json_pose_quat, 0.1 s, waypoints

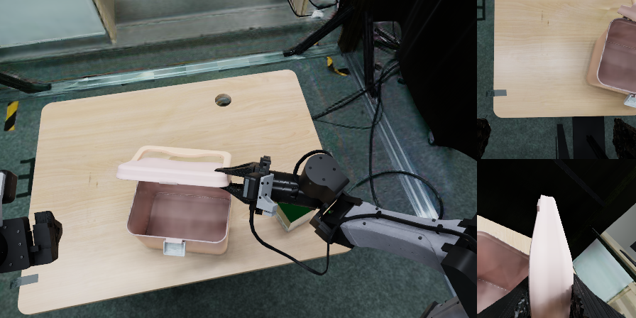R 346 38 240, 35 94 1, 74 -29 61, 24. L 271 345 319, 47 -2 -88, -3 -100 1, 94. Camera 72 57 810, 47 -9 -88, -19 -98 0
{"right": {"position": [0.346, 0.038, 0.240], "rotation": [0.195, -0.421, -0.564, -0.683], "gripper": 0.024}, "left": {"position": [0.271, 0.345, 0.319], "rotation": [0.006, 0.970, -0.014, 0.244], "gripper": 0.094}}

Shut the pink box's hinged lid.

{"right": {"position": [0.328, 0.039, 0.218], "rotation": [0.131, -0.382, -0.604, -0.687], "gripper": 0.019}, "left": {"position": [0.270, 0.345, 0.319]}}
